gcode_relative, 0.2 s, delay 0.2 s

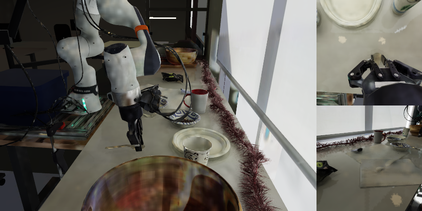R 370 -451 50, 16 7 -98, 3 -100 -6, 34. Camera 509 -1140 477, -10 92 -37, 99 10 0

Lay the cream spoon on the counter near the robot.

G91 G1 X0.3 Y0.5 Z-5.8 A0.1 B0.1 C-0.1 S0.0
